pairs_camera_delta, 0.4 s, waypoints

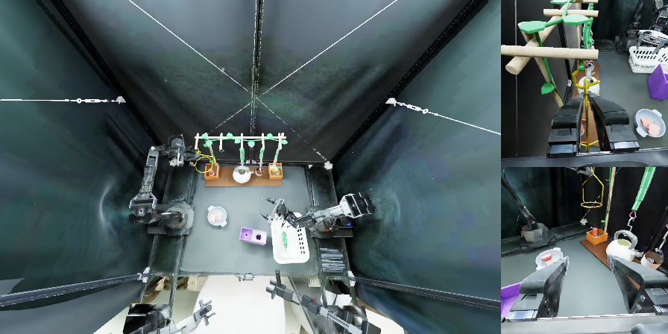R 60 208 1030, -86 -41 30, 51 -78 38, 60. L -295 -70 1029, 92 4 39, 15 88 -45, 3. Camera 1254, 2 -44 -90

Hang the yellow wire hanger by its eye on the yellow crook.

R: position x=+0 y=+0 z=+0 grip=+1 | L: position x=+2 y=-2 z=+9 rotation rx=+1.0 ry=+0.2 rz=+0.5 grip=-3
